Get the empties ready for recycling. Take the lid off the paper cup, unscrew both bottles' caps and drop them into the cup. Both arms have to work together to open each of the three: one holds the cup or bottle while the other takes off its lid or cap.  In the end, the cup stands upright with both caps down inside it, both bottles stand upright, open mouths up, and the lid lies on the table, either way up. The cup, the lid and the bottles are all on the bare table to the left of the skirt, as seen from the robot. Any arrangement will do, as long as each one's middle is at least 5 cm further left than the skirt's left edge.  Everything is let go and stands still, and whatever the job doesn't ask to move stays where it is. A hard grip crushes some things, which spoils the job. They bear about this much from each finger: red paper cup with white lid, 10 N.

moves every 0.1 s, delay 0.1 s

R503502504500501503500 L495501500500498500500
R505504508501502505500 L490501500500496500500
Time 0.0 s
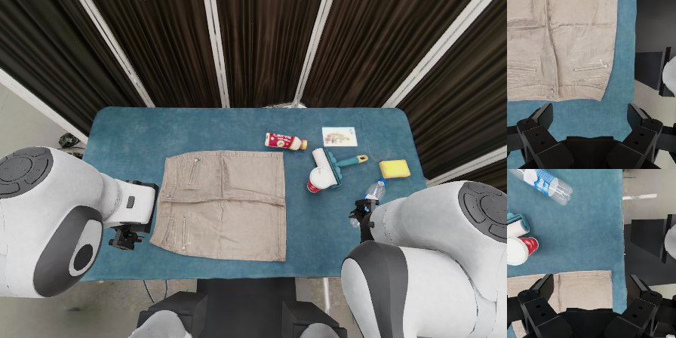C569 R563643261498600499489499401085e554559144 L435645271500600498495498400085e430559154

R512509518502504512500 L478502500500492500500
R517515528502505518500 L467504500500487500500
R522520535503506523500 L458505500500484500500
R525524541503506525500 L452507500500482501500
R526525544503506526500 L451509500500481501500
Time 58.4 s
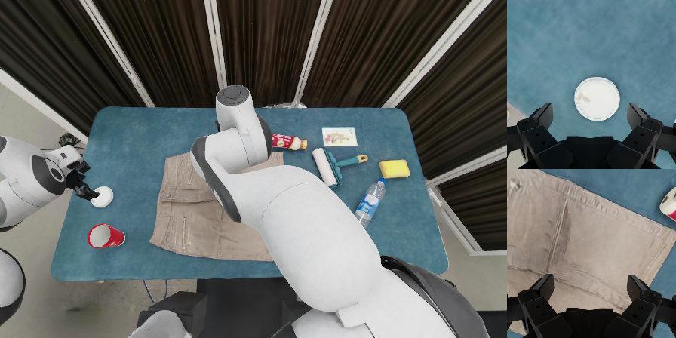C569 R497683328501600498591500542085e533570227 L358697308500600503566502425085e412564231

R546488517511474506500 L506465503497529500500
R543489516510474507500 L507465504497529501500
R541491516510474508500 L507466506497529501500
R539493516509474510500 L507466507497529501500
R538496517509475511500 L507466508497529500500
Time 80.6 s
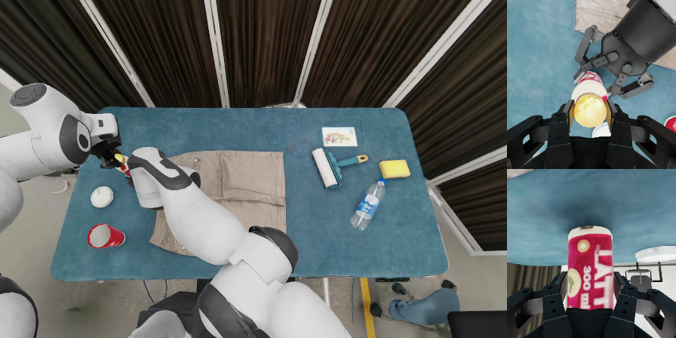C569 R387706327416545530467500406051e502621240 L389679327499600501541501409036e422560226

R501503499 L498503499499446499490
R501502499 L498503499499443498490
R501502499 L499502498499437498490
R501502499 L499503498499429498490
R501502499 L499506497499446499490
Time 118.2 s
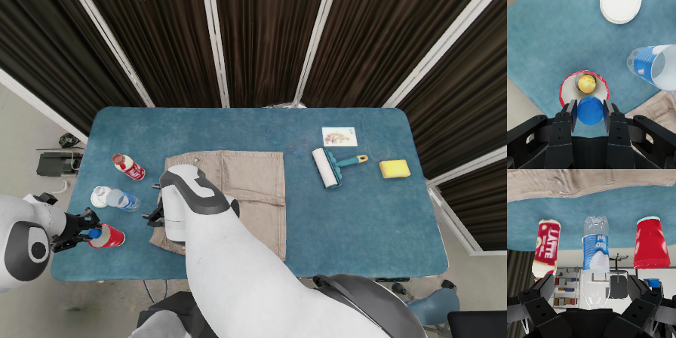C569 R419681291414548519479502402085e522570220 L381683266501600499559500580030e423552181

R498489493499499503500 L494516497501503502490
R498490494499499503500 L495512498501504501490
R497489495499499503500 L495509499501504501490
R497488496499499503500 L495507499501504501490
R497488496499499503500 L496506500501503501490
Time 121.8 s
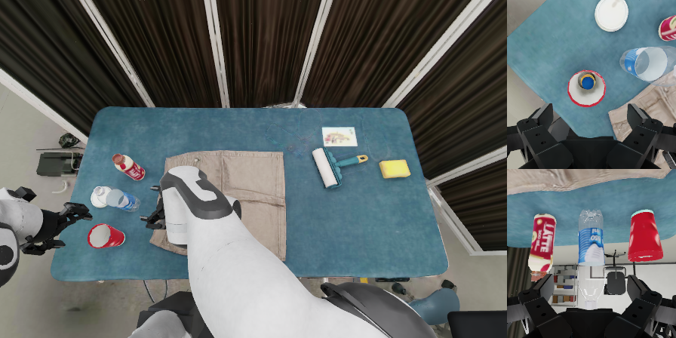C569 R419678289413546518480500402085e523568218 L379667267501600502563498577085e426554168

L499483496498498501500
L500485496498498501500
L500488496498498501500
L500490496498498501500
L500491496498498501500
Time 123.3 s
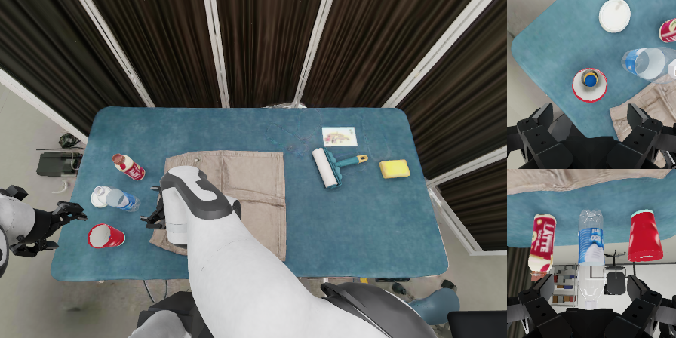C569 R419678289413546518480500402085e523568218 L379662266499600500562500579085e428555165

hold
hold
hold
hold
hold
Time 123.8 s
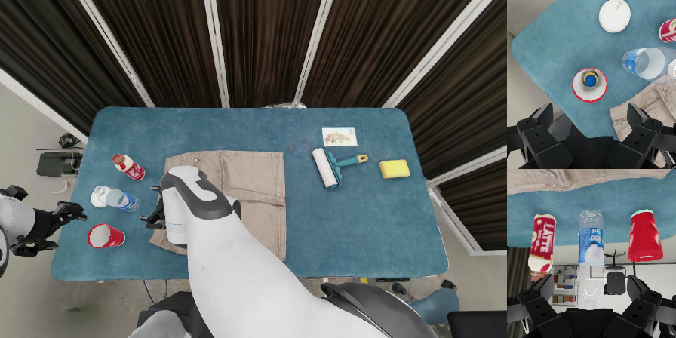C569 R419678289413546518480500402085e523568218 L379662266499600500562500579085e428555165

hold
hold
hold
hold
hold
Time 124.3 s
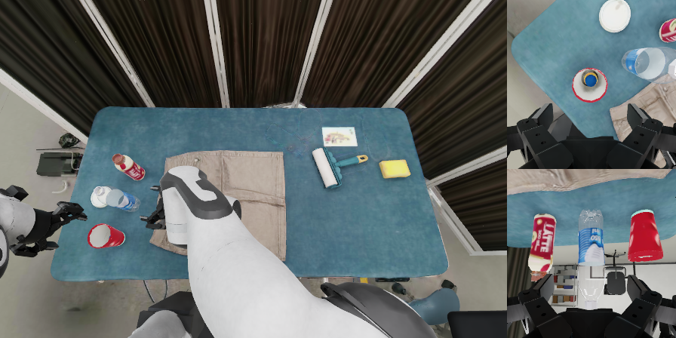C569 R419678289413546518480500402085e523568218 L379662266500600500562500579085e428555165

done
